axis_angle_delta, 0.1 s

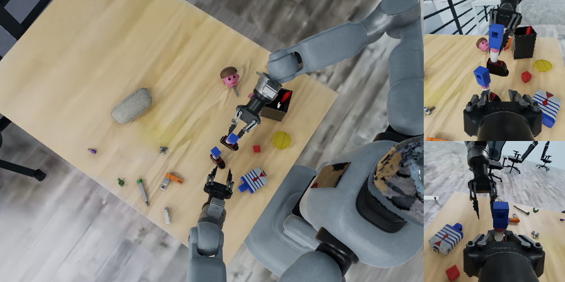R 372 -9 160, 8 85 -53, 98 3 19, 22. L 339 85 115, 30 -75 -60, -95 -30 -10, 43. Camera 251 250 1356, 14 -18 -97, -82 -57 -1

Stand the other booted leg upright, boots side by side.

right position: -0.3 0.0 -2.3; rotation: 0.19 0.55 -0.81 8.5; gripper: 0.0
left position: -1.0 0.9 -3.3; rotation: -0.17 0.39 0.91 9.4; gripper: 4.3
